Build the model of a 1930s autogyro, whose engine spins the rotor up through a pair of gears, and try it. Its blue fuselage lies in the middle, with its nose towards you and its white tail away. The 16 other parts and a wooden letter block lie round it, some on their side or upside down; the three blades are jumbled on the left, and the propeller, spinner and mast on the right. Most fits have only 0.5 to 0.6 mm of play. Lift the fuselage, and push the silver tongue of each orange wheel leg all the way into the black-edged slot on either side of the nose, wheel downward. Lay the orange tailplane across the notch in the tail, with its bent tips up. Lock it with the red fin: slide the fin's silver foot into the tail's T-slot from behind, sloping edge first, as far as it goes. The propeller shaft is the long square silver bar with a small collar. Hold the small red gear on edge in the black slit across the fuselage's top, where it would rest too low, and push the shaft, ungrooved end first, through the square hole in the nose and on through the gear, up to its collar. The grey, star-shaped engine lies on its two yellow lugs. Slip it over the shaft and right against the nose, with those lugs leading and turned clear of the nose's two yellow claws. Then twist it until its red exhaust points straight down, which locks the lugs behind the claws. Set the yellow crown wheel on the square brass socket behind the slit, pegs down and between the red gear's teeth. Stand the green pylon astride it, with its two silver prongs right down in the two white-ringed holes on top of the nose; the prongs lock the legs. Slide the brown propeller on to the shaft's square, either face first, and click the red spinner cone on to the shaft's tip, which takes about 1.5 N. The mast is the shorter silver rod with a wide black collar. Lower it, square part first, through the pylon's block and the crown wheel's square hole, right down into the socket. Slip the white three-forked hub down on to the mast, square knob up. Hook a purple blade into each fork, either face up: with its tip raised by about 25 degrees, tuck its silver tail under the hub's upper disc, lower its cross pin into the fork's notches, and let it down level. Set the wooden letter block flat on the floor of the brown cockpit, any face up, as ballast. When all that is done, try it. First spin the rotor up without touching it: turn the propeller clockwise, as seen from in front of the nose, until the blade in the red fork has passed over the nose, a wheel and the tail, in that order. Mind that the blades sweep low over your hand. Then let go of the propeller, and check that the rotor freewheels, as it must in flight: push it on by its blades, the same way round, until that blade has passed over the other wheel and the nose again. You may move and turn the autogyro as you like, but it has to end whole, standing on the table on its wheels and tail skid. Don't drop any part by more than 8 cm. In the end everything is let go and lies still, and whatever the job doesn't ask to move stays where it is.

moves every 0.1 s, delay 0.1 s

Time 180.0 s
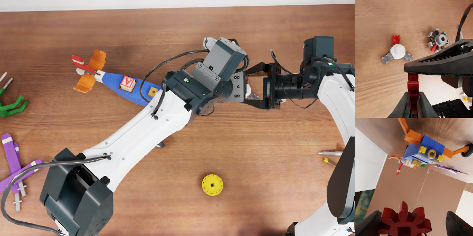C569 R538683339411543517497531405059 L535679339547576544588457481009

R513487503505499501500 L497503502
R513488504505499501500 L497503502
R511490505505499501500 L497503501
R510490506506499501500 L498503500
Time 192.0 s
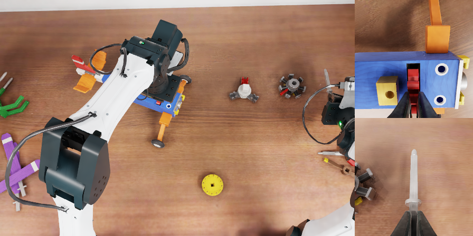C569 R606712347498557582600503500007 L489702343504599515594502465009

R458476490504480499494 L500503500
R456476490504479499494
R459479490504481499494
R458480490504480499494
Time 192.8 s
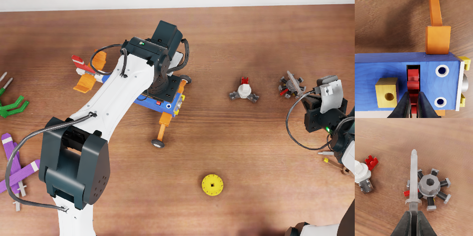C569 R583702341469555577593504535007 L489702343504599515594502465009

R460488488504481500494
R459488487505480500494 L500502500
R456491485504479500494 L500503500
R461493486504481500494 L500503500
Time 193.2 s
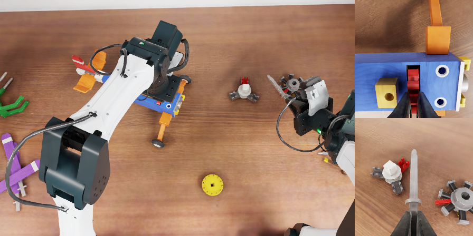C569 R571700338455554571585504552007 L489703343504599516594502465009

R460494486504481501494 L500502500
R458495484504480501494
R462496485503482501494
R461498484503481501494
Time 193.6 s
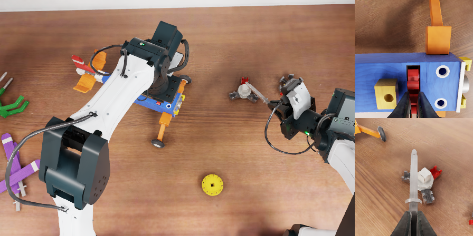C569 R559700335442553562574503567007 L489703343504599516594502465009

R459500483503480501494
R463501484503482502494
R463505484502481502494
R460510483501481502494
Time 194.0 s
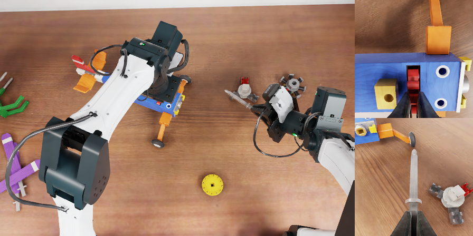C569 R548700332432552552561500579007 L489703343504599516594502465009

R463511484500482502494
R467509487501485502494 L500502500
R472507490502487502494 L500503500
R474506492501489502494 L500504500
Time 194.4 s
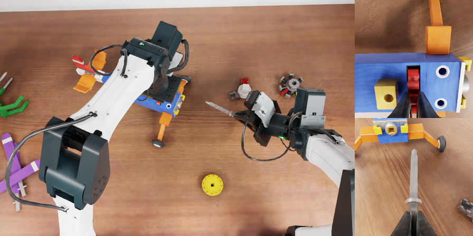C569 R537704329424552540547501588007 L489703343504599516594502465009

R477506492500490502494 L500504500
R483504494501492502494 L500503500
R485500497501494502494 L500504500
R487498500501496502494 L500504500
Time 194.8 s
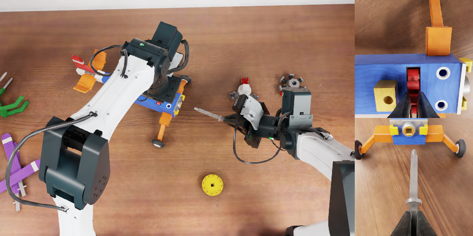C569 R531707327421551534540501592007 L489703343504599516594502465009

R487497501501497502494 L500505500
R488497502 L500505500
R489497503 L500505500
R489498503 L500505499
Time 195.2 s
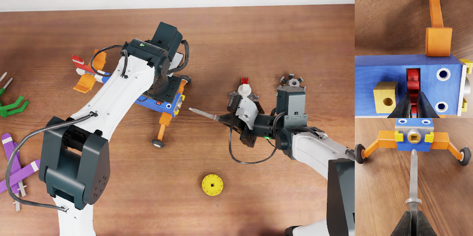C569 R528706327420550533537499593007 L489704343504599516594502465009

R493499503 L500505499
R495498503 L500505499
R497498503 L500504499
R497498503 L500504499
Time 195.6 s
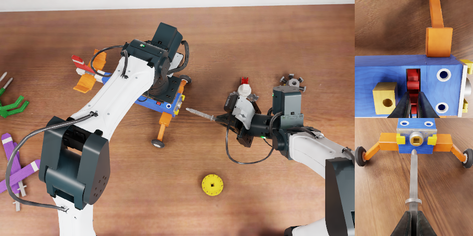C569 R527706327420550532538500593007 L489704343504599516594502465009

R498498503 L500504500
R498498503 L500503500
R498497503 L500503500
R498497502 L500503500
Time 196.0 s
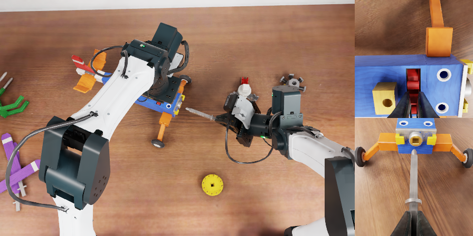C569 R526706328420550532538500593007 L489704343504599516594502465009

R499498501 L500503500
hold
hold
hold
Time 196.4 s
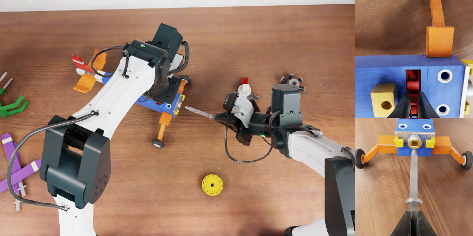C569 R526706328420550533538500593007 L489705343503599515594502465009

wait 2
R497500501
R495500502
R493500503
R493501503
R496501503
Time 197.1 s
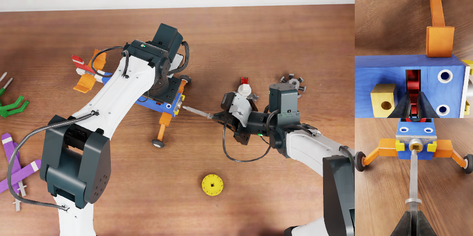C569 R524706329419549532537500593007 L489705343503599515594502465009

R499502502
R500501502
hold
hold
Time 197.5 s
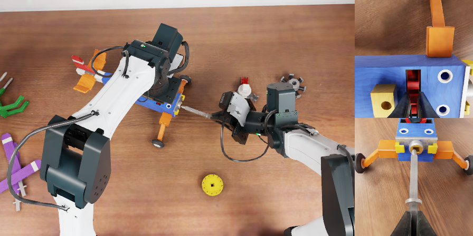C569 R523706329419550532537501593007 L489705343503599515594502465009

hold
R499501502
R497501502
R498500501
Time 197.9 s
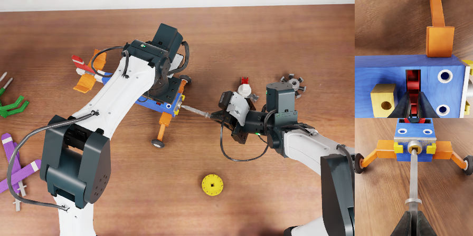C569 R523706329419550532537500593007 L489705343503599515594502465009

hold
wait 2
R498500501
R496500501
R496500501
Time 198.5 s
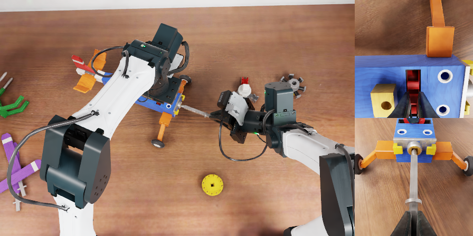C569 R522706330420550532537500593007 L489705343503599515594502465009

hold
hold
hold
hold
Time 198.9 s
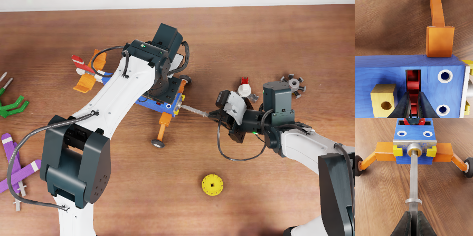C569 R522706330420550532538500593007 L489705343503599515594502465009

hold
R495500502
R490499504
R487500505
R486500505
R486500505
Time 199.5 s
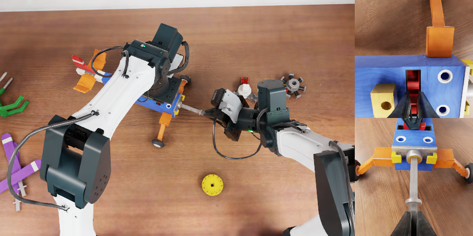C569 R518706332420550533537499593007 L489705343503599515594502465009

R486500505
R487500505
R489500504
R491500504
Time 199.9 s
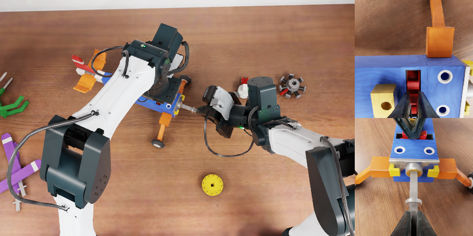C569 R513706333420550532537499593007 L489705343503599515594502465009

R495500502
R495500502
R494500502
R492500503
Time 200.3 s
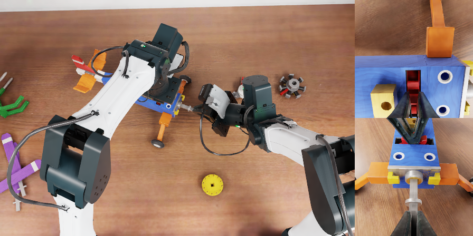C569 R511706334420550532537500593007 L489705343503599515594502465009

R493500503
R496500502
hold
hold
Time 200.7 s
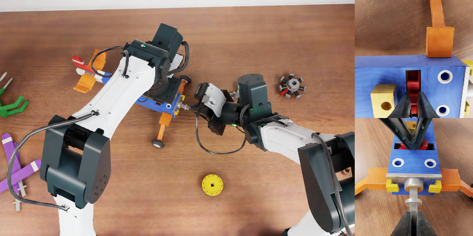C569 R509706335420550532537500593007 L489705343503599515594502465009

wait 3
R496500502501500501494 L501500501497500501492
R492500503 L501500501493500502492
R493500503 L501500502494500502492
R493500503 L501500502498500500492
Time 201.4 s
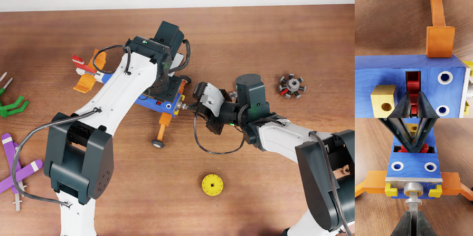C569 R508706335419549533537500593007 L489705343501599511593503465009

R491499503 L501500500501500499492
R489499504
R491499503 L502501497
R493499502 L503500495503501497492
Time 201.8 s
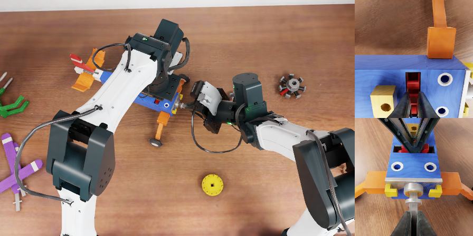C569 R506706336420550533538500593007 L487705344499599512594505466009

R495499501 L504500494506501495492
R495499501 L504499494508501494492
R495499501 L505499494509501494492
R497500500 L505499495503502497492
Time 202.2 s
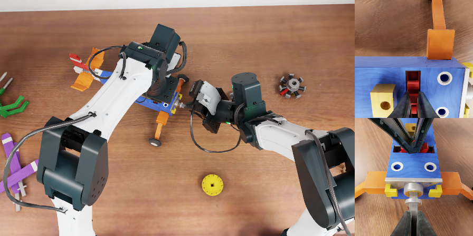C569 R506706336420550533538500592007 L487705344503597522594504466009

R499499499 L506500496497502499492
L507500497494502500492
L508499498493501500492
L508499498495501499492
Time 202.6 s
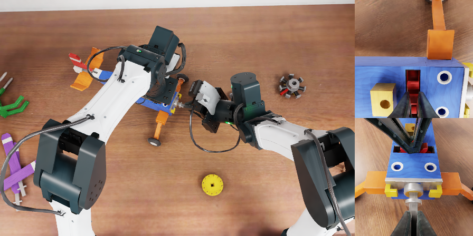C569 R506706337420550533538500592007 L487705344502598520594505466009

L508499498497501498492
L507499498498502498492
L507499498498502498492
L507499498498501498492
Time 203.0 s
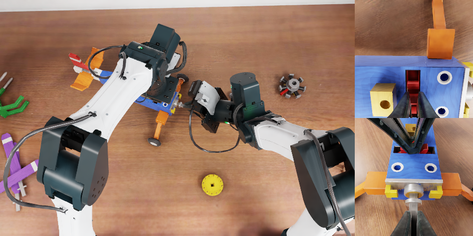C569 R506706337420550533538499592007 L487705344501598519594505466009

L507499498498501498492
L507499498499501497492
L507499498499501497492
L506500497499501498492
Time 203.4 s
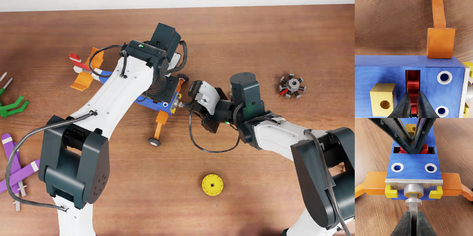C569 R506706337420550533538499592007 L487705344501598518594505466009

L506500497
L506500498
L505499498
L505500498
L504500499
L503500499
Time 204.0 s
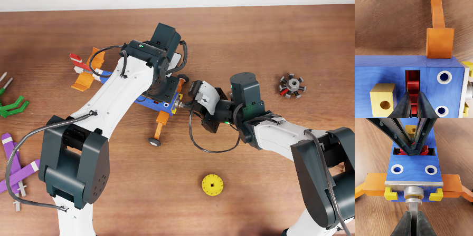C569 R506706336420550533538500593007 L488705344503599517594504466009

hold
hold
hold
R500500499500500500525 L500500500500500500514
R500500499500500500525 L500500500500500500509
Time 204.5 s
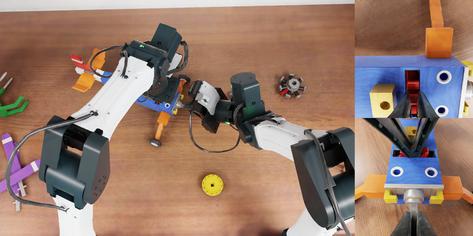C569 R506706336419549533538500593010 L488705343503599516594503465010

R501500500500501500517 L499500500500500500506
R502501502 L493500503
R502502502 L490500504501498503500
R502502502 L490500505501498503500
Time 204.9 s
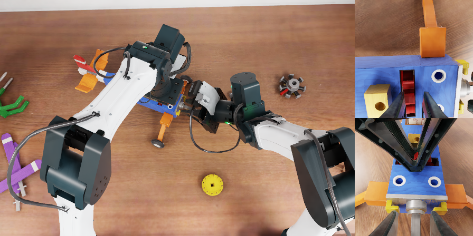C569 R505705336418548532536500593031 L491705342506599515593500463018

R502503501 L490500505501498503500
R508499499 L491500505502498503500
R513496496 L492500504502499503500
R522488493 L492493502501499503500
